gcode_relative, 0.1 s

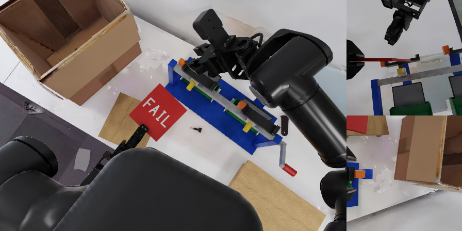R 449 108 357, 10 64 -77, 99 -16 0, 39. L 204 159 224, 97 -18 19, 22 16 -96, 5. Camera 159 20 966, 17 9 -98, 47 -88 0

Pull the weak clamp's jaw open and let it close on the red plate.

T1 G91 G1 X0.0 Y0.0 Z0.0 A0.0 B0.0 C0.0 S39.6
T2 G91 G1 X5.1 Y-2.5 Z3.9 A-0.2 B-0.6 C-0.1 S0.0
